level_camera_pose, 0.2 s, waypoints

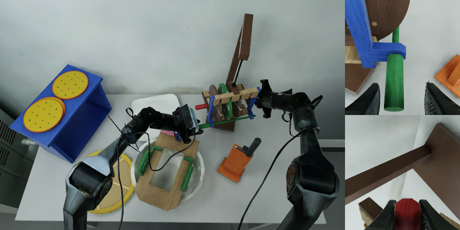R 302 752 531, -37 68 63, 16 72 -68, 17. L 79 765 404, 81 56 16, 20 -1 -98, 35. Camera 944, -2 86 51, 100 2 0
R576688383463568563516572432017 L520691351581556516520499402035

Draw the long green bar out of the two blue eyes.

R576688383463568563516572432000 L522693353581556517519501402036
